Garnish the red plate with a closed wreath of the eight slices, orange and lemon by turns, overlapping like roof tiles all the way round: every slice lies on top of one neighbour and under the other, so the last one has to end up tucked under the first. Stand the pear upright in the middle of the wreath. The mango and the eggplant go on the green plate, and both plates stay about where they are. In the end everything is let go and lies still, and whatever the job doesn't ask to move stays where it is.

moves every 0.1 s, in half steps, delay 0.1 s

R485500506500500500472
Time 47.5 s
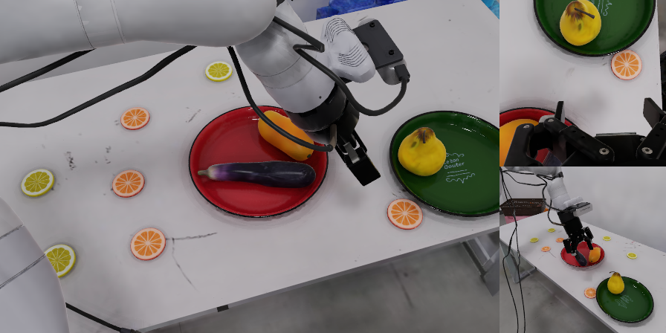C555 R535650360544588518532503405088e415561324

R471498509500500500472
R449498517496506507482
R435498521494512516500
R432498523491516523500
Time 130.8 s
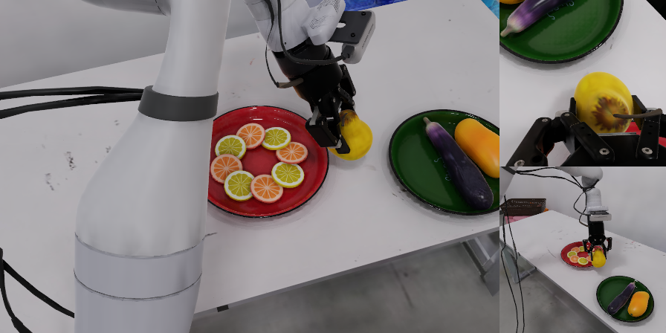C555 R532663378546587481462500407062e480543326

R377516504
R386516504
R404512504
R420510504
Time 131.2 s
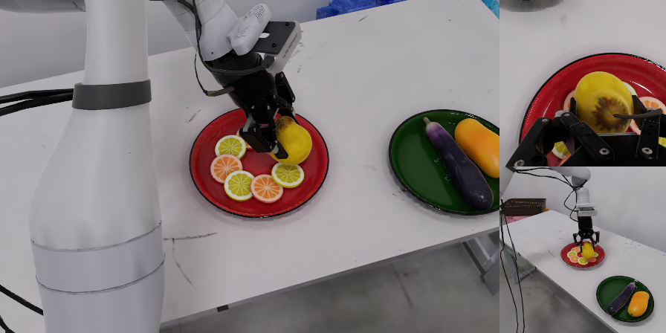C555 R508666379546587481463500407062e465544327

R445508502
R461506502
R482502501
R492500502
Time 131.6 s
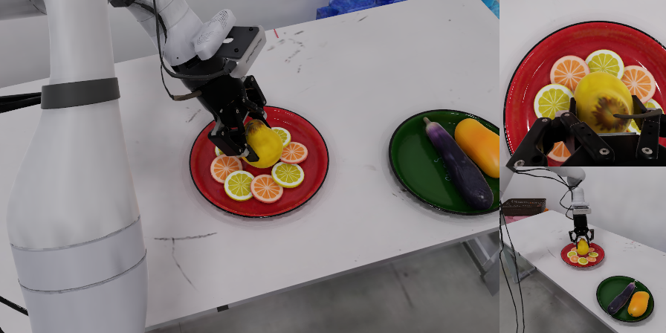C555 R497668379547587481463500407062e458545328

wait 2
R498504500
R500510500
R500510500
R500510500
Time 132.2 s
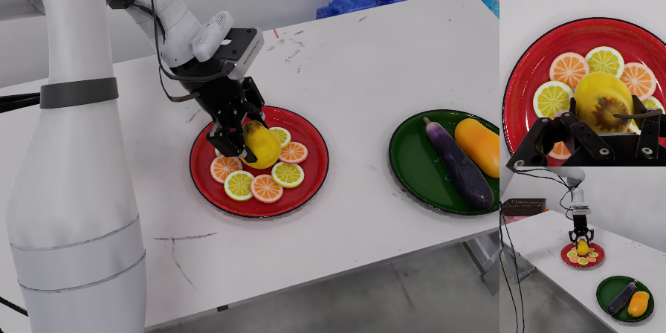C555 R497669379546587482463500407062e458545329

R500510500
R500510498
R500510500
R502510500
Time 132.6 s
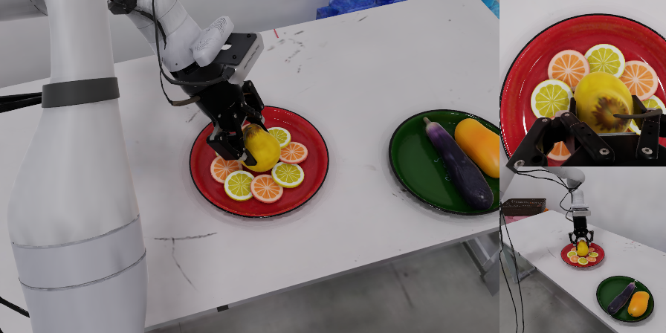C555 R497671379546587482463500407062e458546329

R502510500
R500508500
R500506500
R500504500
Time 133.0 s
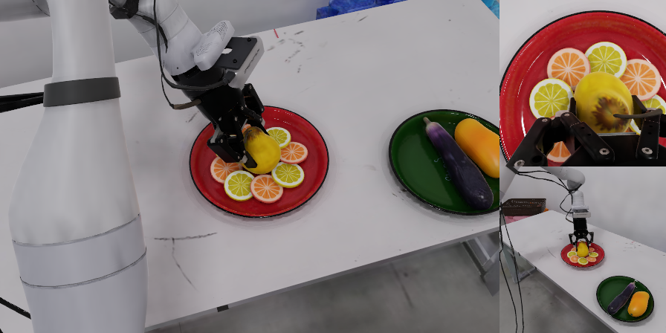C555 R497672379546587482463500407062e458546330

R502504500
hold
R500500500
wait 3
R500500500500500500524
R500500500500500500524
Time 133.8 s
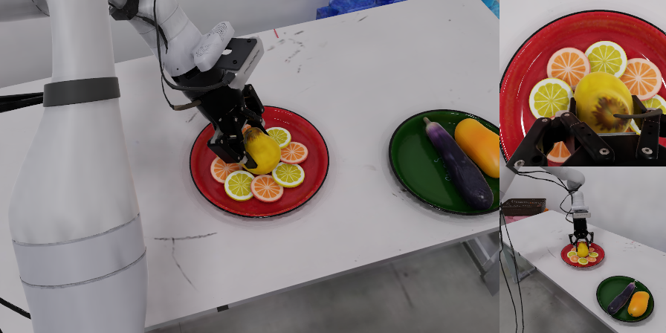C555 R497673379547587482464500407065e458547330

R498498500500500500516
R498496500
R491482504
R483468506
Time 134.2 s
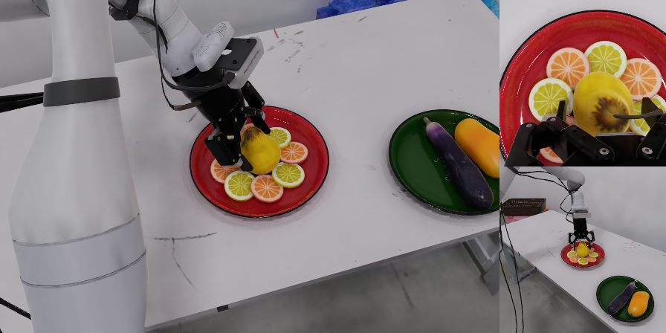C555 R497672379547586481463500407085e457546330

R476442512
R474422513
R484402510507500511500
R493394504509500520500
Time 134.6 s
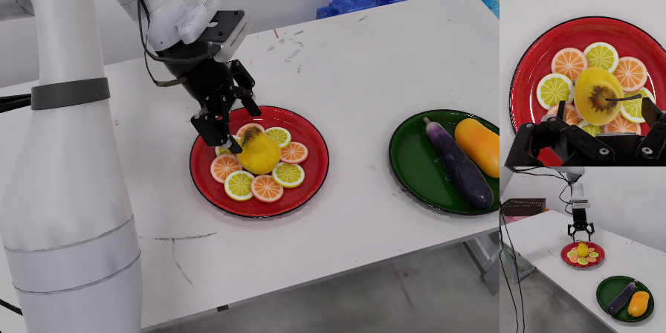C555 R492660381545587481464499407085e458544326

R504400501514502530500
R506416500515502535500
R506438499515502533500
R504456499514502531500
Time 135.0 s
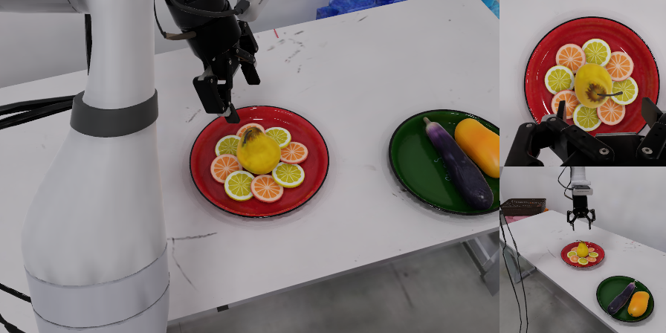C555 R492642381527596489464499407085e472535315

R500480498507500519500
R502492500503500505500
hold
hold
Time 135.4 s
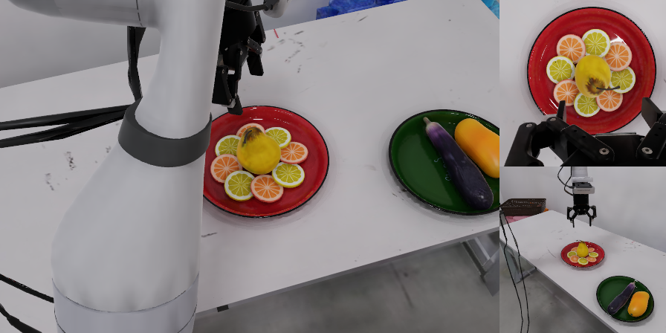C555 R493638381516598494463500407085e482532309

hold
hold
hold
hold
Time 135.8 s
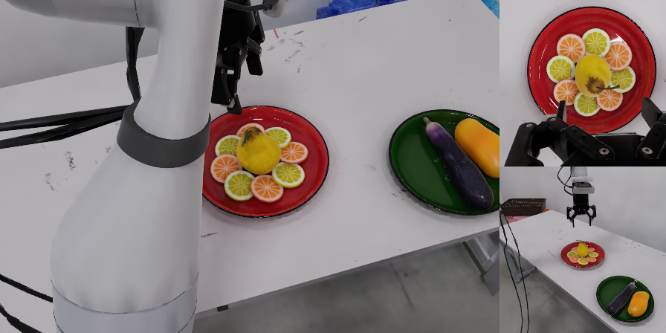C555 R493638381516598494464500407085e482532309

hold
hold
hold
hold
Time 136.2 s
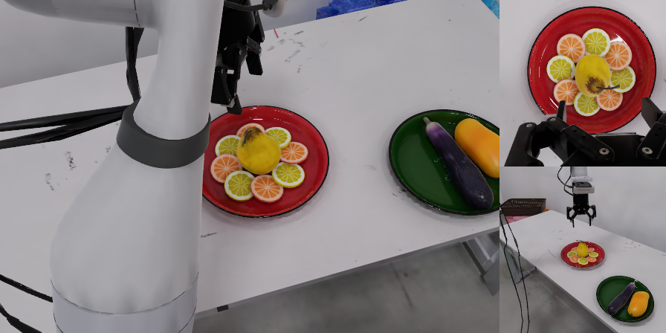C555 R493638381516598494464500407085e482532309

hold
hold
hold
hold
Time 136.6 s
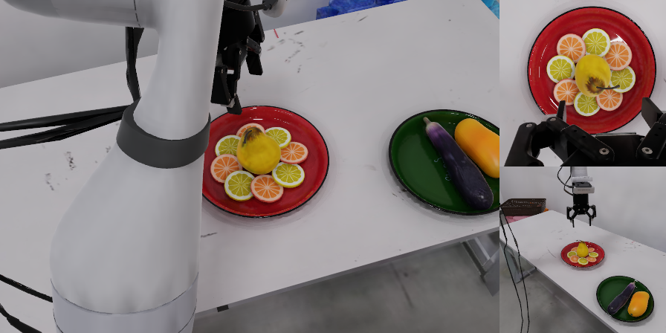C555 R493638381516598494464500407085e482532309

done
